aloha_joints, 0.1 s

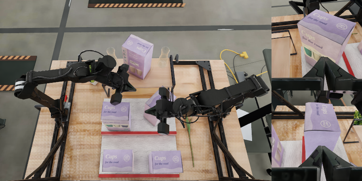R joints 20 83 78 -29 22 10, -80 -36 315, 10 86 -49, 99 -8 6, 0. L joints 10 85 79 -30 18 11, 29 26 303, -15 -83 -54, -99 17 0, 0. Camera -303 11 1023, 42 1 -91, 0 -100 -1
[0.182, 1.475, 1.381, -0.522, 0.306, 0.193, 0.00, 0.354, 1.443, 1.369, -0.502, 0.379, 0.174, 0.00]

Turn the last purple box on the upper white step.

[0.171, 1.509, 1.420, -0.530, 0.274, 0.173, 0.00, 0.335, 1.374, 1.300, -0.488, 0.324, 0.138, 0.00]
